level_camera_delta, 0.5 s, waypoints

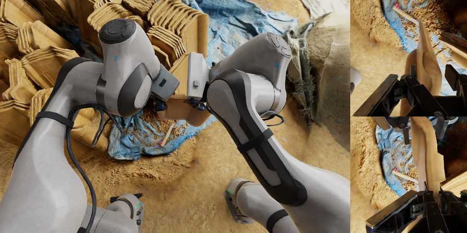R 45 588 253, -49 87 2, 4 0 100, 9. L -41 581 246, 17 98 2, -14 0 99, 48. Camera 1015, 0 95 30, 100 0 0

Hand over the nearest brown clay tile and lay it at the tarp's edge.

R491499495500499502491 L504500500500501500501
